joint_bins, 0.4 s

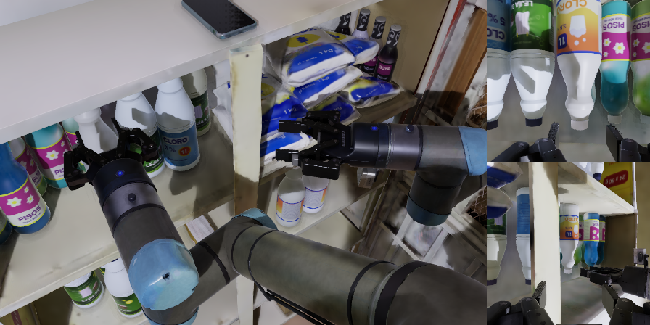R joints 89 -97 140 -218 -41 -4, 422 111 197, 66 75 -7, -75 66 1, 65. L joints 97 -89 127 -216 -101 1, 571 372 230, 100 -6 -6, 6 100 0, 55. Camera 20 443 712, 57 -36 -74, -54 -84 0

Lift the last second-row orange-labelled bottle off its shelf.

128 127 126 132 131 127 192 127 129 123 132 129 128 163
